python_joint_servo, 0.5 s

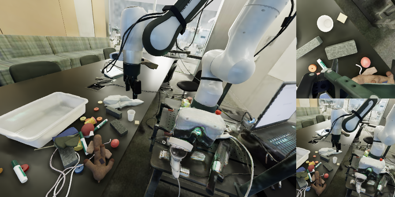R joints 18 -11 0 -154 -2 142 -28, 375 121 281, -3 -1 -100, -73 68 2, 84. Camera 193 562 563, 17 -84 -52, -95 -28 15
arm.servo_j([0.315, -0.190, 0.006, -2.695, -0.030, 2.477, -0.497])
arm.gripper.move(0.084)

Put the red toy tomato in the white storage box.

arm.servo_j([0.339, -0.125, 0.024, -2.666, -0.022, 2.543, -0.524])
